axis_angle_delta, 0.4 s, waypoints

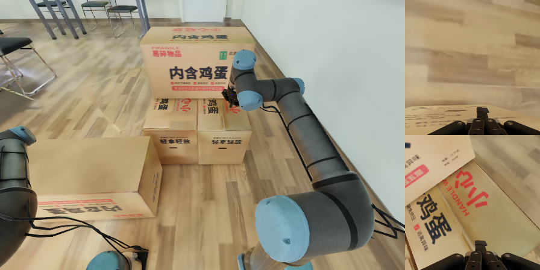R 628 -172 471, 41 -4 -91, -55 -80 -21, 0. L 388 879 328, 24 23 -94, 97 2 25, 0. Camera -46 -5 973, 68 -2 -73, -3 -100 0

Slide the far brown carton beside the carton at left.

right position: -2.1 -2.2 -1.2; rotation: 0.35 0.59 -0.73 6.0; gripper: 0.0
left position: 0.2 -3.7 0.0; rotation: -0.25 -0.67 -0.70 0.7
